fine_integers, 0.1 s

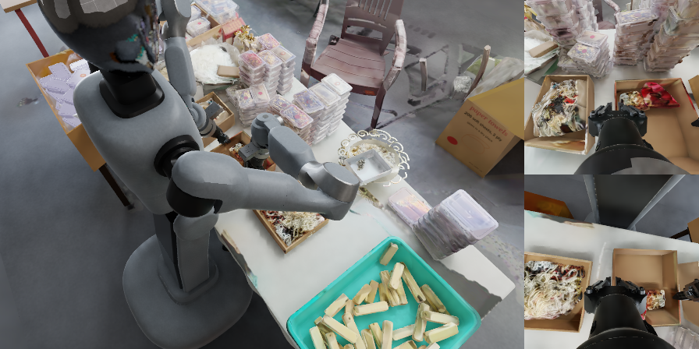R 269 3 64, -20 8 -98, -9 99 10, 13. L 308 217 66, 48 10 -87, 8 -99 -7, 18. Camera -106 -595 1220, 31 43 -84, 82 -58 1
26854,301,6383,1473,-29397,-1340,1328,30792,21714,6618,-29548,-970,-7678,1829

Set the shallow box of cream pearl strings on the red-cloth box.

26979,400,8662,1471,-29420,-1421,1423,30792,21580,8628,-29580,-906,-7647,1866
